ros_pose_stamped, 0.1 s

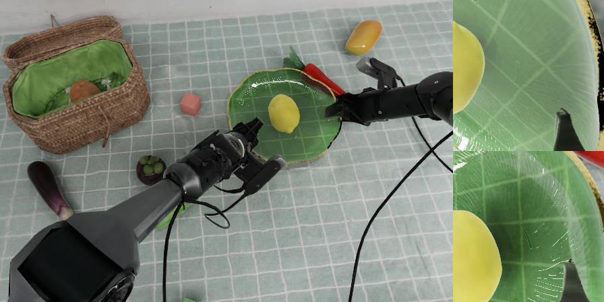R 494 -261 31, 39 49 -78, -2 -84 -54, 34. L 440 -40 30, 52 -24 -82, -45 75 -49, 34. Camera 96 23 686, 45 -4 -89, -10 -100 0
right_pose: {position: {x: 0.4941, y: -0.2607, z: 0.0313}, orientation: {x: -0.942, y: 0.066, z: -0.186, w: 0.271}}
right_gripper: {position: 0.0341}
left_pose: {position: {x: 0.4402, y: -0.0396, z: 0.0304}, orientation: {x: -0.294, y: 0.908, z: -0.201, w: 0.220}}
left_gripper: {position: 0.0340}

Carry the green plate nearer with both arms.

right_pose: {position: {x: 0.4993, y: -0.2590, z: 0.0310}, orientation: {x: -0.942, y: 0.063, z: -0.194, w: 0.268}}
right_gripper: {position: 0.0337}
left_pose: {position: {x: 0.4422, y: -0.0414, z: 0.0344}, orientation: {x: -0.294, y: 0.906, z: -0.206, w: 0.225}}
